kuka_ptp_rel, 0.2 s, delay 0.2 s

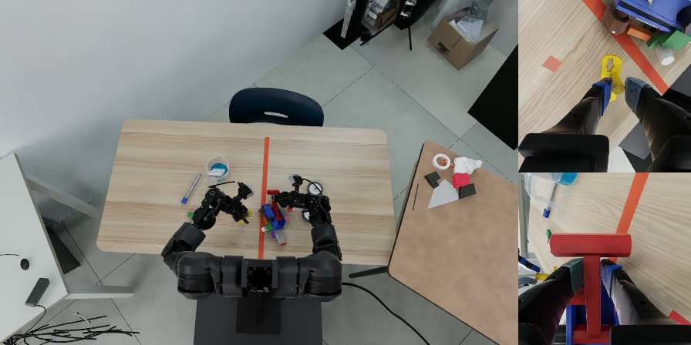R joints 23 15 -17 43 64 35 -53, 317 -53 71, 26 79 -55, 25 -61 -75, 14. L joints -21 -28 39 82 -53 -21 71, 246 62 95, -3 -45 -89, -71 -61 34, 11. Camera -41 -6 1324, 35 1 -94, 2 -100 -1

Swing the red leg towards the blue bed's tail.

R: GRIP(0.0)
L: PTP_REL {A1 -4.40, A2 -1.65, A3 7.56, A4 -1.41, A5 0.49, A6 -2.61, A7 -0.81}
L: GRIP(0.0)
